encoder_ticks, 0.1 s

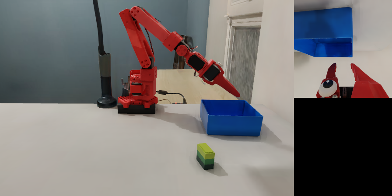R joints -79 -24 65 -3 -85, 57 233 73, 16 78 -61, -98 17 -4, 27. Camera 574 54 215, -95 -5 -30, -5 100 -1
1146,1773,2786,2015,1081,27

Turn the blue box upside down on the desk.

1118,1782,2798,1992,1059,26
